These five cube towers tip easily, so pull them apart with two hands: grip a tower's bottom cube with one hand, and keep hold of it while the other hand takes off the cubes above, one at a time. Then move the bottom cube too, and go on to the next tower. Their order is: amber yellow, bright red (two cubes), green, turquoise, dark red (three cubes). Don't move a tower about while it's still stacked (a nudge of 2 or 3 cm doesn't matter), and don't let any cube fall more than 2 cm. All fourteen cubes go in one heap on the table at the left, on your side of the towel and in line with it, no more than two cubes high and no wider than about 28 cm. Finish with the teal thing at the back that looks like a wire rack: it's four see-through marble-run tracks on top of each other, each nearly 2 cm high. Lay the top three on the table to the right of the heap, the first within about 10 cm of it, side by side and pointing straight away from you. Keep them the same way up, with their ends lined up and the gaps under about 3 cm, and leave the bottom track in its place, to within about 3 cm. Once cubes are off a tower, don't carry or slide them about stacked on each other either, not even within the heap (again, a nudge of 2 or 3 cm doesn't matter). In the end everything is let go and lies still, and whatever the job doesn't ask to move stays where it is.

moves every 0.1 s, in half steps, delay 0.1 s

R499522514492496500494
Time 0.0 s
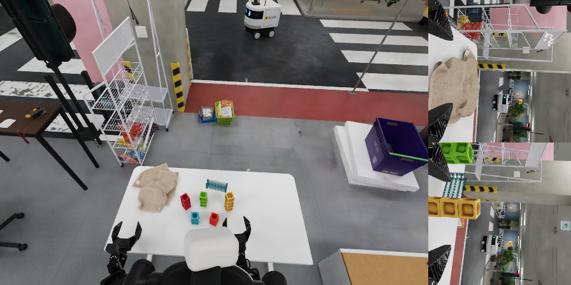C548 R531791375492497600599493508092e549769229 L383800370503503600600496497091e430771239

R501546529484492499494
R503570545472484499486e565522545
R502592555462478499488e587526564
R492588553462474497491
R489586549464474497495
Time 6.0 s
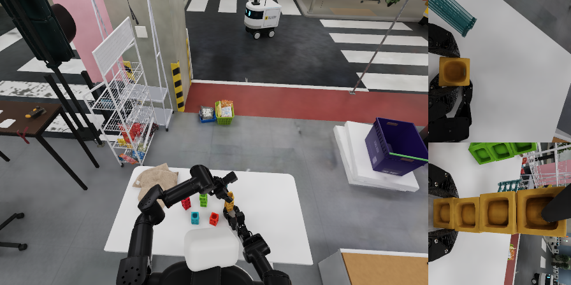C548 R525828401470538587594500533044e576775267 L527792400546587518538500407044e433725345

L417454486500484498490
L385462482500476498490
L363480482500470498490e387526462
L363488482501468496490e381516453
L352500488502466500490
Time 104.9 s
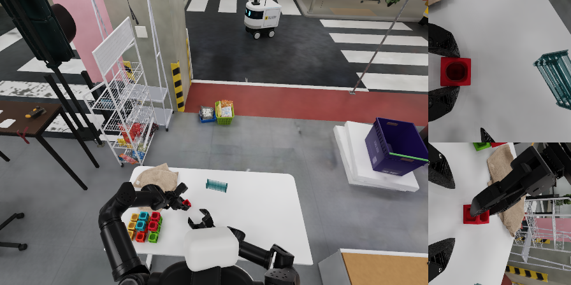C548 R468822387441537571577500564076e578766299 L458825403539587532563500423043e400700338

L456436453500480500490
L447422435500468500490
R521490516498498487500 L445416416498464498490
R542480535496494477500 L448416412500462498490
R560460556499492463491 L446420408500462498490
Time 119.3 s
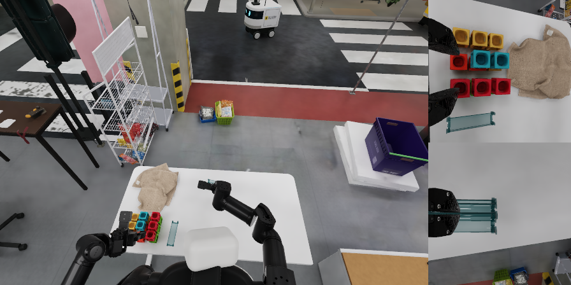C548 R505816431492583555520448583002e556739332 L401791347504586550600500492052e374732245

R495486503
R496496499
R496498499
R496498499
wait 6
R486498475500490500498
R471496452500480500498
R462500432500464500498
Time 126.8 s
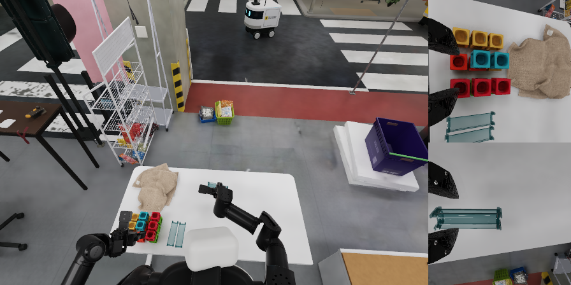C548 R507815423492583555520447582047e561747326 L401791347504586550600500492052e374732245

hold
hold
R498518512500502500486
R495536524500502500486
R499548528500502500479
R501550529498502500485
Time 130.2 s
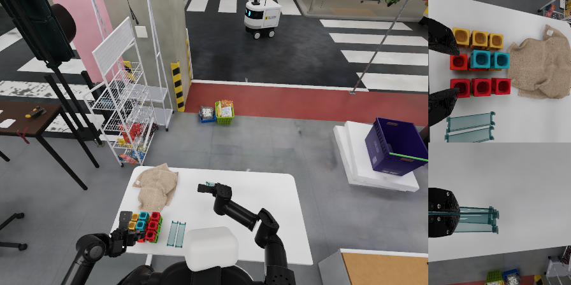C548 R502817425486583554511447584003e561744328 L401791347504586550600500492052e374732245

R470502425502444500498
R472502425502444500498
R472502425500444498498
R473502428500446498498
R473502428502446498498
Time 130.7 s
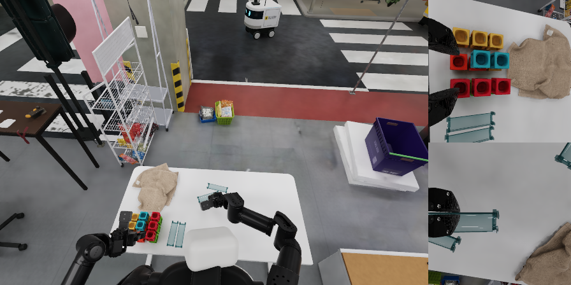C548 R492817405461583540469447579002e580742324 L401791347504586550600500492052e374732245

R475502428502446498498
R475504428500446498498
R476504432500446498498
R478504433500446498498
R476504432500448498498
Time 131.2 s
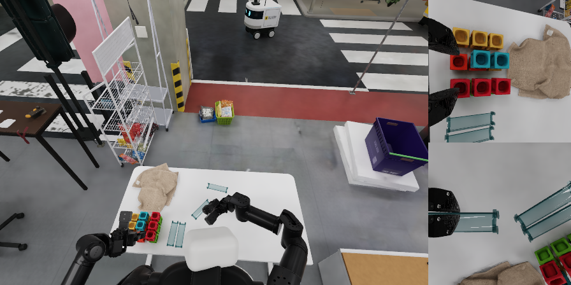C548 R484818385446583516435447554002e585737324 L401791347504586550600500492052e374732245

R472504432502446500498
R471504431502446500498
R471508429500448498498e453502520
R466508424500448498498e446506518
R458528425500468500498
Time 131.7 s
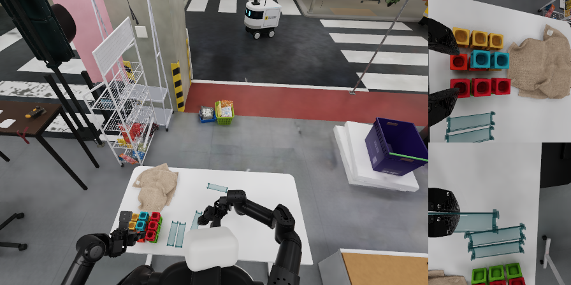C548 R477819365445583489416447516002e577735329 L401791347504586550600500492052e374732245

R452546430502486500498
R466554446500494502498
R477548473
R494530499498500500514
R496512497498500498513
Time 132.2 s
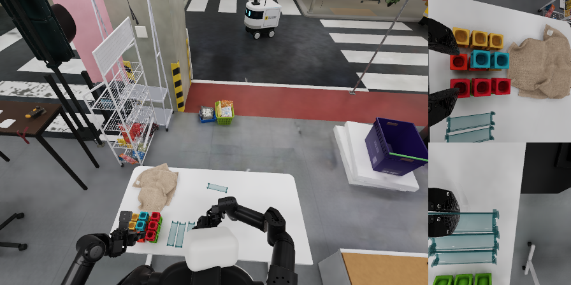C548 R470829354446583484416447507003e570740328 L401791347504586550600500492052e374732245

R496500499500500500511
R496498497500498500505
hold
hold
hold
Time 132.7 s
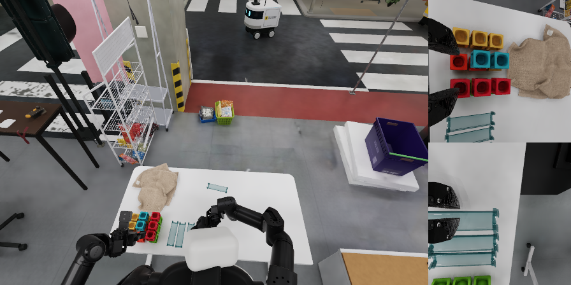C548 R469830354447583483415447507014e570740329 L401791347504586550600500492052e374732245

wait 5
R511476504
R523452508
R531418516502502502534
R534398515502502502534
R526410513502500500540
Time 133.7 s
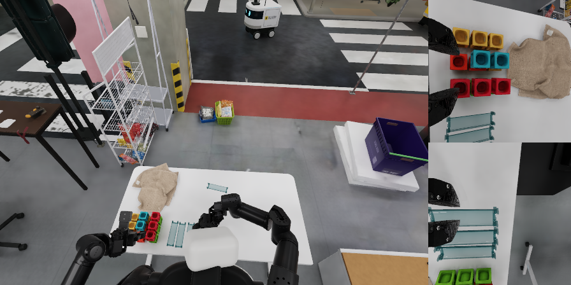C548 R474818354447583482415448507028e575737329 L401791347504586550600500492052e374732245

R518432512502500500534
R509466506502500500523
R503488505502500500513
R500498500500500500505
hold
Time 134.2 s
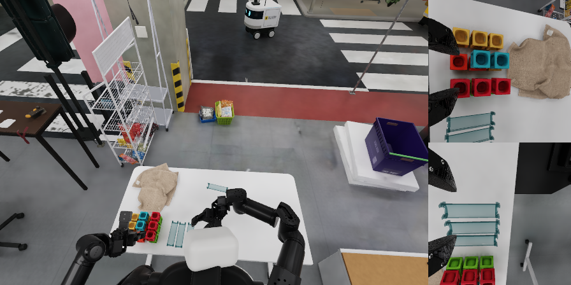C548 R477807356447583483415447507068e581731329 L401791347504586550600500492052e374732245

hold
hold
hold
hold
hold
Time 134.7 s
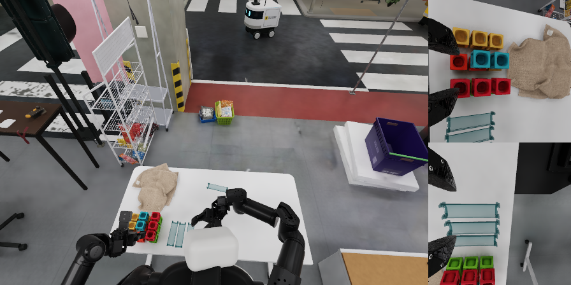C548 R477807356447583483415447507069e581731329 L401791347504586550600500492052e374732245

hold
hold
hold
hold
hold
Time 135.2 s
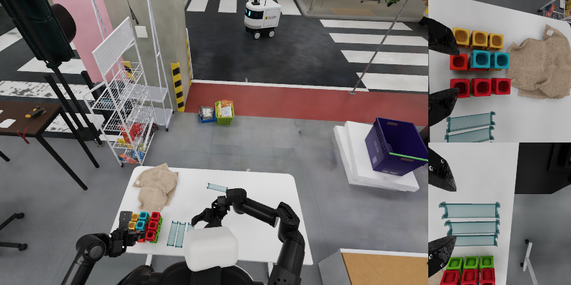C548 R477807356447583483415447507069e581731329 L401791347504586550600500492052e374732245

hold
hold
hold
hold
hold
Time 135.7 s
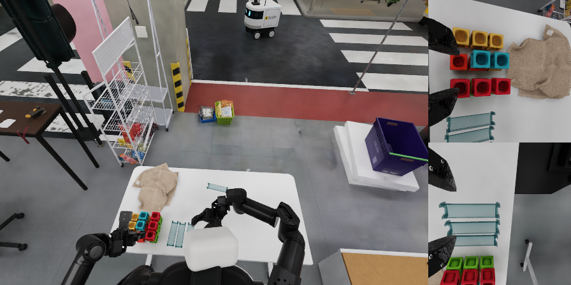C548 R477807356447583483415447507069e581731329 L401791347504586550600500492052e374732245

done
